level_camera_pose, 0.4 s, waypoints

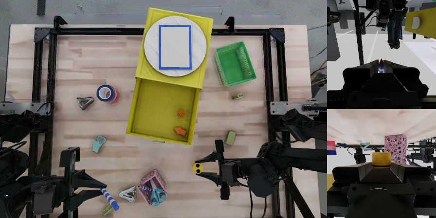R 130 618 -151, -95 29 -8, 8 0 -100, 35. L -143 446 -158, 100 0 0, 0 1 100, 9. Camera 699, 2 100 8, 100 -2 0
R532654212405529492508500400035 L464612211600500500500501600009

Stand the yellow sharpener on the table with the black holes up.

R530657211407534483519504402018 L464612211600500500500501600000
